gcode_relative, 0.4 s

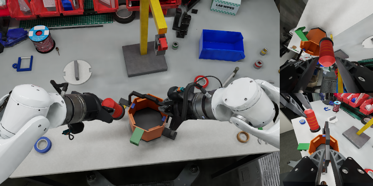R 385 -41 200, 34 56 -75, 85 -52 0, 9. L 402 120 209, 35 -50 -79, 67 72 -16, 42. Camera 94 51 899, 44 -4 -90, -8 -100 0

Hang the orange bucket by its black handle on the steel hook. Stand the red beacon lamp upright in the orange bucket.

T1 G91 G1 X0.0 Y-0.4 Z0.1 A0.0 B0.0 C0.0 S0.0
T2 G91 G1 X-18.9 Y-37.0 Z3.9 A6.4 B-2.5 C-2.1 S0.0
